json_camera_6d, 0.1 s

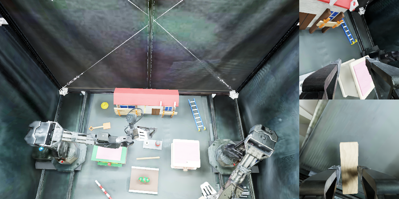R 307 522 1058, -5 41 91, -48 -81 34, 25. L 17 155 1042, 75 -24 62, 64 -2 -77, 41. Camera 1238, 2 -43 -90
{"right": {"position": [0.307, 0.522, 1.058], "rotation": [-0.878, 0.415, -0.237, -0.475, -0.813, 0.337], "gripper": 0.025}, "left": {"position": [0.017, 0.155, 1.042], "rotation": [-0.195, -0.971, -0.139, 0.637, -0.017, -0.771], "gripper": 0.041}}

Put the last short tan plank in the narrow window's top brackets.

{"right": {"position": [0.254, 0.480, 1.030], "rotation": [-0.904, 0.294, -0.310, -0.404, -0.825, 0.396], "gripper": 0.019}, "left": {"position": [0.025, 0.179, 1.023], "rotation": [-0.235, -0.972, -0.010, 0.634, -0.145, -0.759], "gripper": 0.033}}
